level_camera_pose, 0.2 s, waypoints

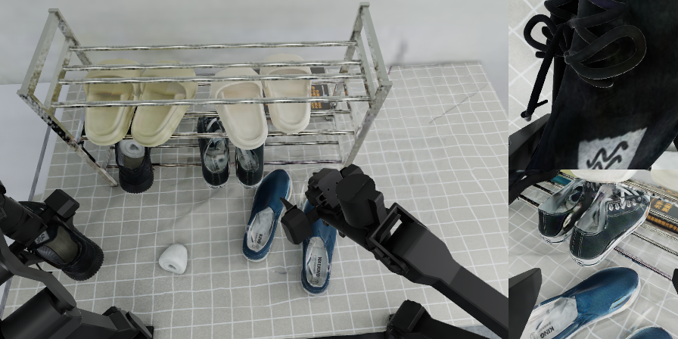R 95 626 285, -53 52 67, 79 0 62, 86. L -434 723 199, 9 99 -6, 56 0 83, 72. Camera 864, 0 88 47, 100 0 0
R524656321447552567579500562086 L391681300509599494556500583072

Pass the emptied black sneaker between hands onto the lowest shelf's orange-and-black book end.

R524656321448552568579499561086 L393676299508600496549499587032
